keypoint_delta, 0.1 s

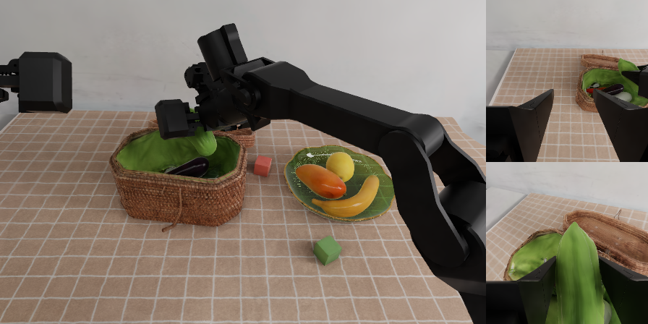R -88 332 501, -54 62 57, 82 21 54, 45. L -281 198 356, -3 63 78, 100 1 4, 50. Camera 511, 2 65 76, 100 -3 0

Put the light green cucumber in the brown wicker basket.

R462534491496495495483494496 L500500500504500500495500500
